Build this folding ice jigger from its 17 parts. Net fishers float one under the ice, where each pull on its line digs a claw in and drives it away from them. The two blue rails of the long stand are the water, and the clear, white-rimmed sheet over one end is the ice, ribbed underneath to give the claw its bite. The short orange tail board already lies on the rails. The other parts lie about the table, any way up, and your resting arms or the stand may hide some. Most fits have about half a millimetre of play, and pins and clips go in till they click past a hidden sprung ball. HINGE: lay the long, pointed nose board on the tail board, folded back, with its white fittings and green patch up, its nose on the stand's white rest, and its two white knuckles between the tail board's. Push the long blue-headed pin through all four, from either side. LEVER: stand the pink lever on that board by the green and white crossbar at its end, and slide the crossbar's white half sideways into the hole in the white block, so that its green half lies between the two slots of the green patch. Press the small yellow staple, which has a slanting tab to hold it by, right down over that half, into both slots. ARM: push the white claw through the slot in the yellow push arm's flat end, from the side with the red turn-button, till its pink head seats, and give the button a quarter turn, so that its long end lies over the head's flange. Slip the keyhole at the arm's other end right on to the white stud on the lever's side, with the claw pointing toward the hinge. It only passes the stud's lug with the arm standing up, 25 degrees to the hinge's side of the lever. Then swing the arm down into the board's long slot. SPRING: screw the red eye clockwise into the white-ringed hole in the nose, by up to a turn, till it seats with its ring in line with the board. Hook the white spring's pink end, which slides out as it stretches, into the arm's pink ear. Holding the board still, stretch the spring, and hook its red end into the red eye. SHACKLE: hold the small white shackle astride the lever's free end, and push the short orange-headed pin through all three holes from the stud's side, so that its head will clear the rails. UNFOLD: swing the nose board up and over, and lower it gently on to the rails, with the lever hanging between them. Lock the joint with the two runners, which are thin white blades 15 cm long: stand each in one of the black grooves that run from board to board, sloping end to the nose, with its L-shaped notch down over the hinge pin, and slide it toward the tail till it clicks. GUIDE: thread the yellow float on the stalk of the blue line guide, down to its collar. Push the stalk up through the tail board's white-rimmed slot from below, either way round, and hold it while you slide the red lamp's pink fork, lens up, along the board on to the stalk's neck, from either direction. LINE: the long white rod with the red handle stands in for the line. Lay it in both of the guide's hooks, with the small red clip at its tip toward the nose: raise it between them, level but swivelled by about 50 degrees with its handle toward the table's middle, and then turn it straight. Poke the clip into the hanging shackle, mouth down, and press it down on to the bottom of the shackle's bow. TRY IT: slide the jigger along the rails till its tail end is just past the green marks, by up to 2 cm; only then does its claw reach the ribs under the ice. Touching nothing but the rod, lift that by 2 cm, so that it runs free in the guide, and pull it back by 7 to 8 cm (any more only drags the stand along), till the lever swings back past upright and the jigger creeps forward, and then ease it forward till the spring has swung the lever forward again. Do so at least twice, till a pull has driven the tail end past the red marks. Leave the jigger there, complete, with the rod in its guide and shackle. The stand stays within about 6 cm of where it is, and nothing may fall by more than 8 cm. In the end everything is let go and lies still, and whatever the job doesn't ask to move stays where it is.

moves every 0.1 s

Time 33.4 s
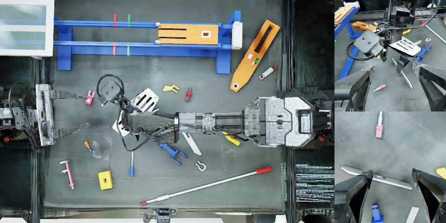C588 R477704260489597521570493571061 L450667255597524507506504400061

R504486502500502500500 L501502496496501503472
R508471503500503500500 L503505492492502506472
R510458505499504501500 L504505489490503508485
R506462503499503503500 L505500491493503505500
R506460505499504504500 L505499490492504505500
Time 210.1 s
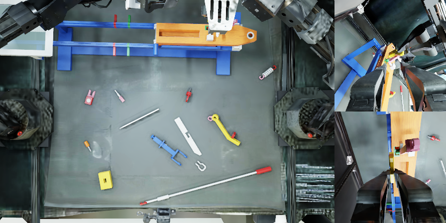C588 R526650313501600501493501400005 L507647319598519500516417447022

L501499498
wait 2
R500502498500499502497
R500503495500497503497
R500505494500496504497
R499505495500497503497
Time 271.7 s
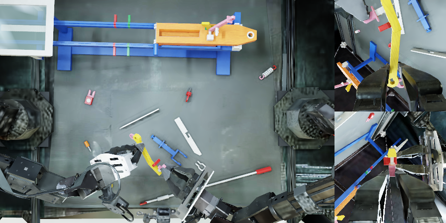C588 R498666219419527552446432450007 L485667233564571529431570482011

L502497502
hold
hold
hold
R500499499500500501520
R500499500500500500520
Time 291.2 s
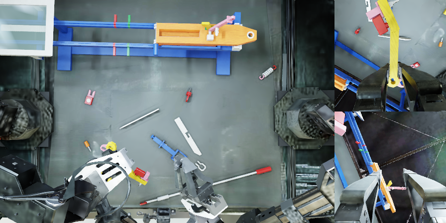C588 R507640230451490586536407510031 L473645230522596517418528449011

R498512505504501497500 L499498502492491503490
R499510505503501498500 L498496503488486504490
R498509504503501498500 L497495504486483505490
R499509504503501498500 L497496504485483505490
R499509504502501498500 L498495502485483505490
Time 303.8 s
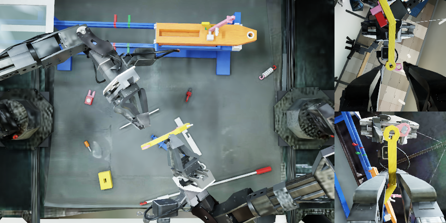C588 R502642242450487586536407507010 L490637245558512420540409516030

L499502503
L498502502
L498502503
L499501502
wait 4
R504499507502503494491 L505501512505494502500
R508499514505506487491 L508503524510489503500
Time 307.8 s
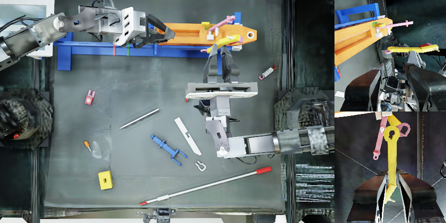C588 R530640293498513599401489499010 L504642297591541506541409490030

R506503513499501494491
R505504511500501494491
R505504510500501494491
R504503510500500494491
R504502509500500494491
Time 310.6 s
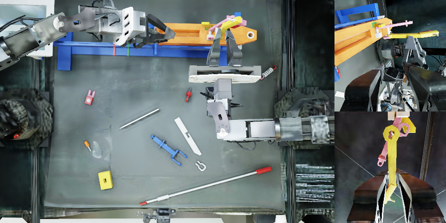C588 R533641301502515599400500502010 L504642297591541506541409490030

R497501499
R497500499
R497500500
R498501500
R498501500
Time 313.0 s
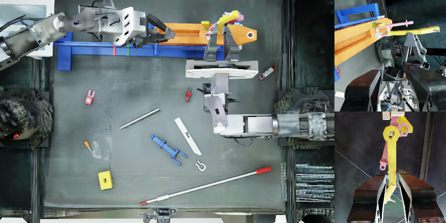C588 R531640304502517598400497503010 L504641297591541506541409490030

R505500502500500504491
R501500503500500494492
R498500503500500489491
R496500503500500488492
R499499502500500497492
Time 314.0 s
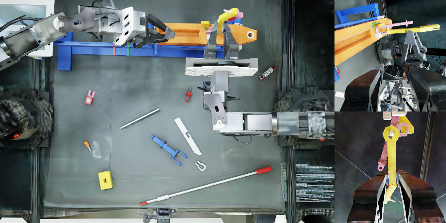C588 R531641305503517598400501503010 L504641297591541506541409490030

R503500500
R503500500
R503500500
R502500500
hold
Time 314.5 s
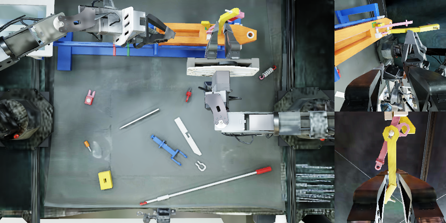C588 R532641305502517598400501502010 L504641297591541506541409490030

hold
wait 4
R500499501
R501500503499500502492
R501500504498501503492
R501500504498501502492
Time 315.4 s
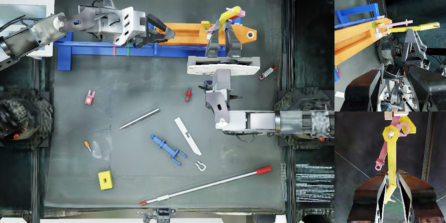C588 R532641306503518598400499503010 L504641297591541506541409490030

R499500503499500500492
R498499503499500498492
R496498502499500497492
R496498502499500496492
R497499503499500499492
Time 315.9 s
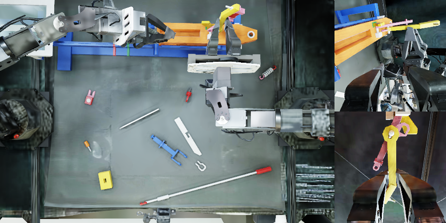C588 R532641307503519598400502503010 L504641297591541506541409490030

R498500503500501502492
R499499503
R498499501
R497499500
R497500501
R497499501
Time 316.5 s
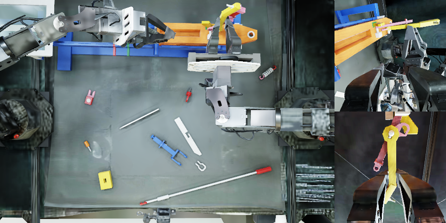C588 R532641307503519598400501503010 L504641297591541506541409490030

R498499501
R498499500
R498499500
hold
hold
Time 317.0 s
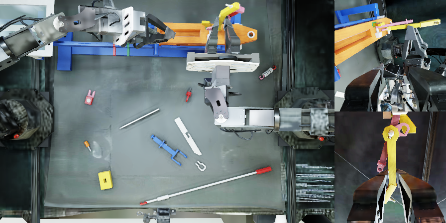C588 R532640307503519598400500503010 L504641297591541506541409489030

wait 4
R497500500500500494492
R493500501499500487492
R491500501499500482492
R492501501499500481492
R492502500499500481492
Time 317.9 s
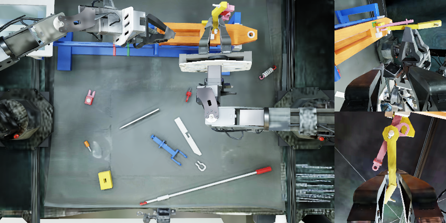C588 R528641308507519598403523502010 L504641297591541506541409489030

R493503500499500481492
R492503500499500481492
R492503500499500481492
R493504501498500481492
R493504500498500481492
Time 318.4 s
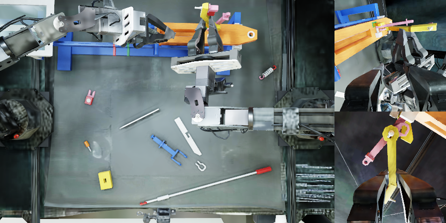C588 R524642308511517598414551501010 L504641297591541506541409489030

R493505500499500481492
R494505501499500480492
R494505501499499480492
R494506501499499481492
R495506500499500480492
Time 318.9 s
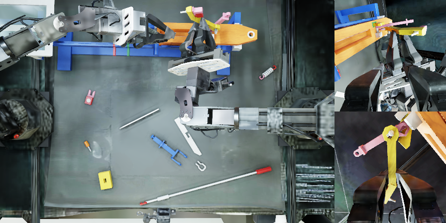C588 R520645308515514598433574500010 L504641297591541506541409489030

R496507500499500480492
R496508500499500480492
R497507500499500480492
R497508500499499480492
R497509500498499480492
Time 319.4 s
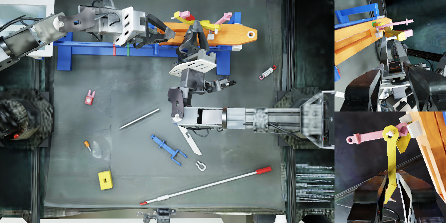C588 R518649308519510598459591498010 L504641297591541506541409489030

R498509500498500480492
R499508500499500481492
R500505500499500488492
R501505499499500489492
R501506499499499486492
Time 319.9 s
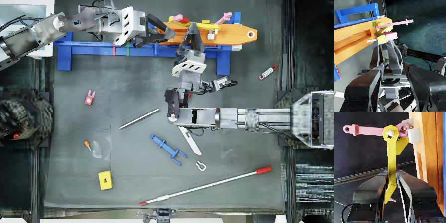C588 R517652308520507598481598497010 L504641297591541506541409489030

R500506499499499487492
R501507499499499486492
R502507499499500484492
R502507499499500485492
R503504499500500491492
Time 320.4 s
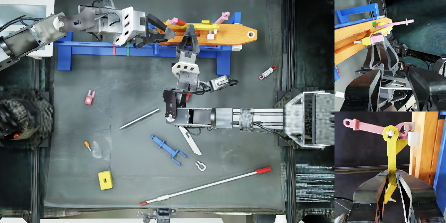C588 R517655308521504598498600496010 L504641297591541506541409489030

R503502499500500496492
R503502499500499497492
R503502499500499497492
R504501499
R503502499
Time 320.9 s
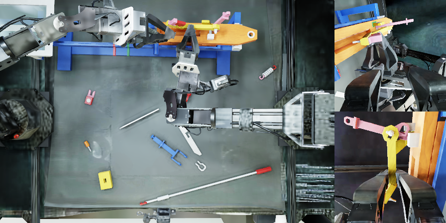C588 R517655308520503598501600497010 L504641297591541506541409489030

R503501499
R502500499
R502499499
hold
hold
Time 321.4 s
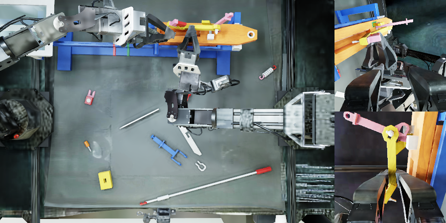C588 R517656308520503598503600496010 L504641297591541506541409489030

hold
hold
hold
R500498500
hold
hold
hold
R501500500503499500492
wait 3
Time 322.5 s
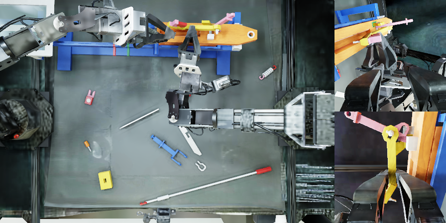C588 R518656308519502598503600498010 L504641297591541506541409489030

hold
hold
hold
hold
R500500501500500500514
R500500500500501500508
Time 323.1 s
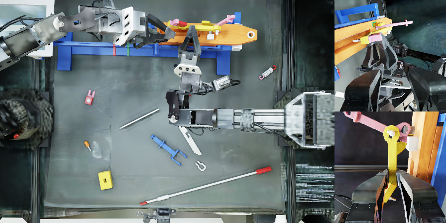C588 R518655308519501598502600499015 L504641297591541506541409489030

R500500500500501500505
hold
hold
hold
hold
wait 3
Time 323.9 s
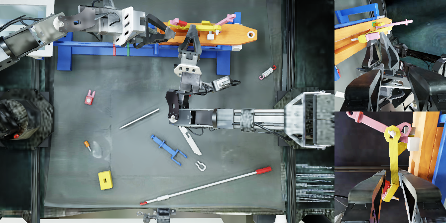C588 R518655308520501598502600499018 L504641297591541506541409489030

hold
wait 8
R499500494
R497499489
R497499486
R495499483
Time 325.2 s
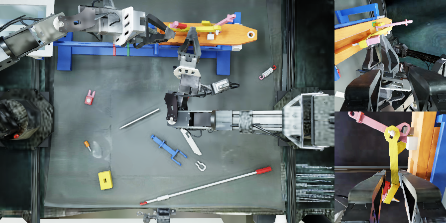C588 R518655306521501598502600498018 L504641297591541506541409489030

R495500484
R495500486
R495499486
R496499487
R497500488
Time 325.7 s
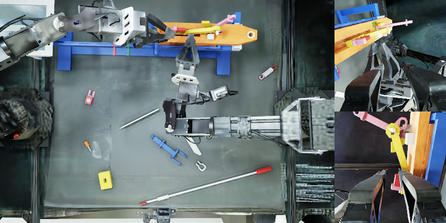C588 R517655301521501598502600499018 L504641297591541506541409489030

R498500491
R498500493
R498500495
R498500496
R498500496
R498501496
R499500496
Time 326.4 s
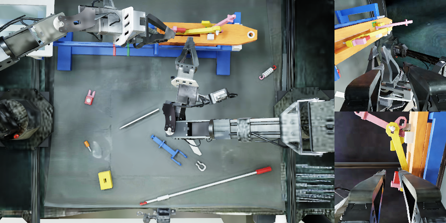C588 R516655300521501598502600498018 L504641297591541506541409489030

R499500498
hold
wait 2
R500495495498500506500
R499489490496500512500
R499493485494501518500
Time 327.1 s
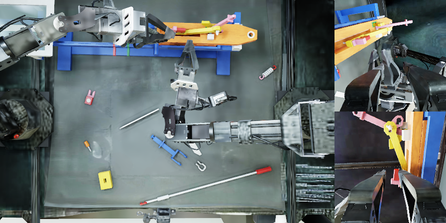C588 R516655298521505598495600495018 L504641297591541506541409489030

R501497484493502522500
R500504484492503522500
R500506485492503522500
R501508485492504522507
R500509484492505522507
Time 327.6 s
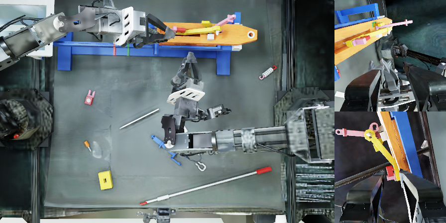C588 R516659290521523595465593486022 L504641297591541506541409489030

R500509484492506522500
R500510484492506522500
R500511484492507521500
R500510484492507521500
R500511484492508521500
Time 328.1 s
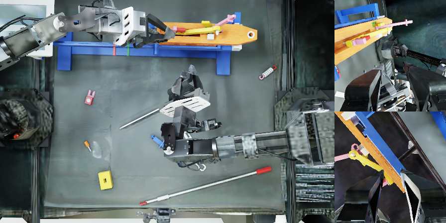C588 R516667283521539589437576482024 L504641297591541506541409489030

R499511484492509521500
R499513484492510520500
R499513484492510520500
R499515484492511520500
R499515484492512519500
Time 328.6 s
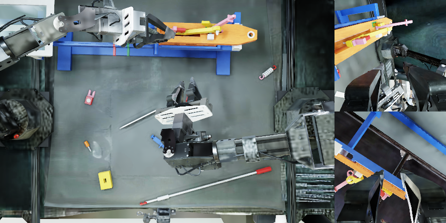C588 R516674277521555581416552486024 L504641297591541506541409489030

R499517484492512518500
R498518483492512518500
R499520483492513517500
R499521483492514516500
R499522483492515516500
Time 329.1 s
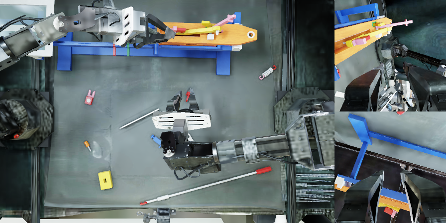C588 R515682270520569570404527500024 L504641297591541506541409489030

R499523484492515515500
R499525485492516514500
R501526484493516513500
R502527485493517513500
R503527485493516511500
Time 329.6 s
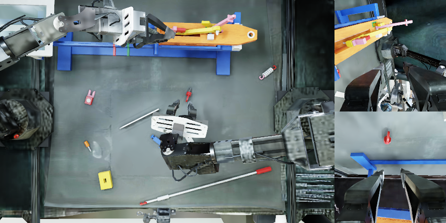C588 R514692262518580557402506521024 L504641297591541506541409489030

R503520490494511507500
R504518496496507504500
R505517500497506503500
R506518503498506502500
R505515503498505502500
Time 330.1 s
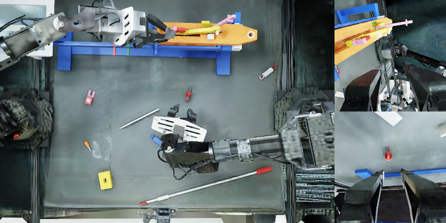C588 R514699260516584552404501528024 L504641297591541506541409489030

R505513505499506502500
R506512506499506501500
R506513505499505501500
R505512505498505501500
R505510504498505501500
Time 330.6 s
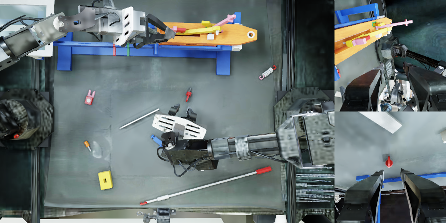C588 R515703260516585550405499531024 L504641297591541506541409489030

R504506505499504501500
R505504504500503500500
R504503504500503500500
R504503504500503500500
R504503504500503500500
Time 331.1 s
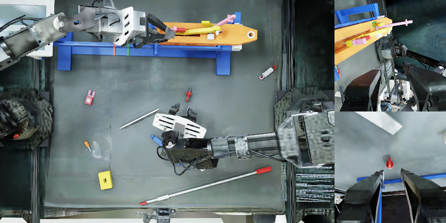C588 R515703260516585550405499533024 L504641297591541506541409489030

R504503504
R503502502
hold
hold
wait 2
R502507504
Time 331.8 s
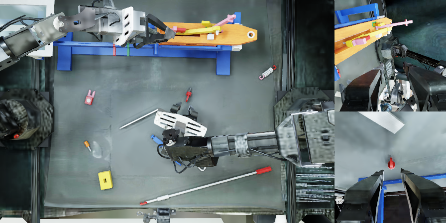C588 R516704261518585549406499535024 L504641297591541506541409489030

R503513508
R503515509
R502513508
R502511506499499500500
R502509505
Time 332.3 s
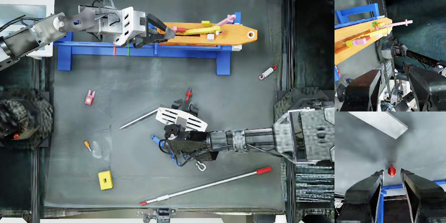C588 R517710264517586548406499535024 L504641297591541506541409489030

R502508505
R501507503
R501506504
R501507504
R501504504
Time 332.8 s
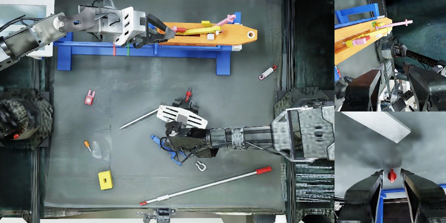C588 R518713266517586548406500534024 L504641297591541506541409489030

R501503502
hold
hold
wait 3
R500500500500500500476
R499500500500500501476
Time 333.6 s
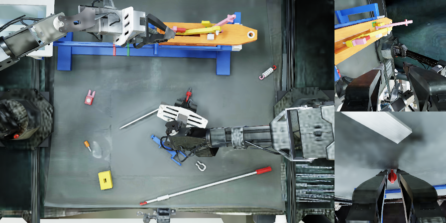C588 R518713266517586548406500534007 L504641297591541506541409489030

R500500500500500500489
hold
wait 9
R503485499 L504500500505503502500
R507471498499501500499 L507501500509506503500
R508459497498502501499 L510501499511507504500
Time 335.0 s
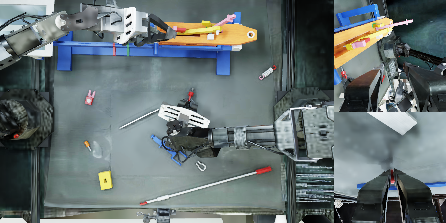C588 R520709266519586547406502535003 L505642297590543505543411483030

R516459496496505501499 L511499498512507503500
R524462494494507500499 L512500498513508503500
R529466494493508499499 L511500499513508504500
R520477497495505500499 L507500499509505503500
R521477499494506500499 L508500499509505503500
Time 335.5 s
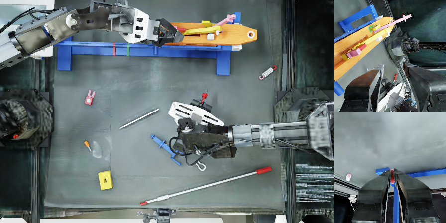C588 R529696263525589539410506543003 L509642297588547504545418464030

R526474499491508499499 L510499499511506503500
R529469500490510499499 L511499498512507503500
R530469501488511500499 L511499499514508503500
R531469501487511500499 L512499500514508503500
R527472501489509501499 L511498500513507503500
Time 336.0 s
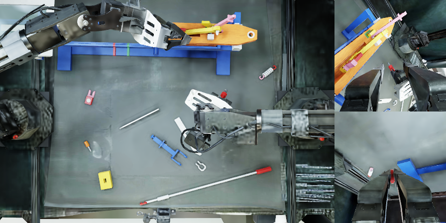C588 R541684263531593519417516554003 L513643297586552504545429446030

R526472502488509502499 L512499499514507503500
R526471502486510503499 L513499499515508504500
R522476504488508502499 L511499499513507503500
R521476505487509504499 L511499499514507503500
R523474506485509505499 L513497499516508503500
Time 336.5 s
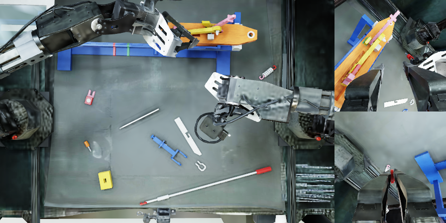C588 R552673265529596497424525560003 L518644297583556506542445428030

R517479505489508504499 L511498499512506503500
R516479508489508506499 L511497498513506503500
R517477508486507508499 L513498500517507504500
R518472514484510511499 L515499500520508504500
R516473517484511512499 L516498499520509504500
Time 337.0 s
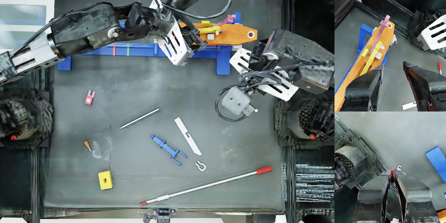C588 R559664269519595476429530564003 L522645297579560510538464415030

R511473519485510515499 L517497498520509504500
R507473521486508517499 L516497500520508505500
R502475525488508519499 L516496500521507504500
R500477527490508519499 L516495500521507504500
R497478529492507520499 L511495500514505502500
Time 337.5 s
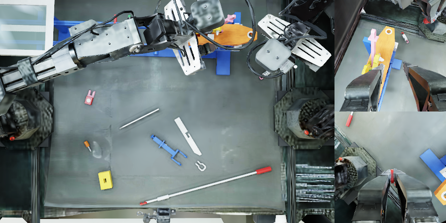C588 R564653280490589455430526567003 L529646296575563519528496404030

R494481531492506521499 L506494500507502500500
R489484535493506522499 L502494502
R487486538495506522499 L501493501
R490490525497504515499 L501494501
R487494523499503512499 L501493500
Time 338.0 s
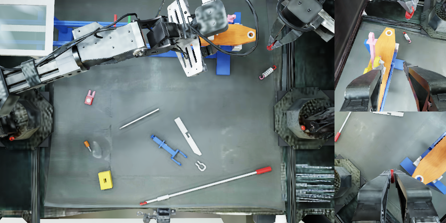C588 R561648293463578450430512571003 L530646297575563521526500404030

R485496522500502511499 L501494500
R485497524500503511499 L501495500
R487497522500503510499 L500496499
R489498517500502508499 L500498499
R491499513501502506499 L500498498
